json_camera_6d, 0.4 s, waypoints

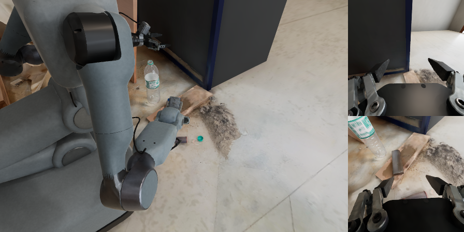R 14 11 1169, 10 0 99, 98 17 -10, 87. L -36 -361 1125, 88 -15 45, 43 66 -61, 101. Camera 993, 0 -67 -74
{"right": {"position": [0.014, 0.011, 1.169], "rotation": [0.164, -0.986, -0.022, 0.981, 0.165, -0.101], "gripper": 0.087}, "left": {"position": [-0.036, -0.361, 1.125], "rotation": [0.203, -0.733, -0.649, 0.430, 0.662, -0.614], "gripper": 0.101}}

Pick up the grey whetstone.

{"right": {"position": [-0.014, -0.012, 1.222], "rotation": [0.054, -0.999, -0.004, 0.997, 0.054, -0.047], "gripper": 0.085}, "left": {"position": [-0.036, -0.361, 1.125], "rotation": [0.203, -0.733, -0.649, 0.430, 0.662, -0.614], "gripper": 0.101}}
